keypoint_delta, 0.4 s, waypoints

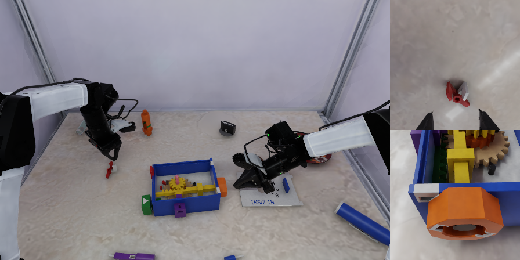R 124 606 471, -82 57 -11, -13 1 99, 0. L -278 590 587, 5 100 5, 72 0 -69, 42. Camera 665, 0 64 77, 100 0 0

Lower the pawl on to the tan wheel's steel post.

R500500500500501500500501500 L502532499502499494495500500
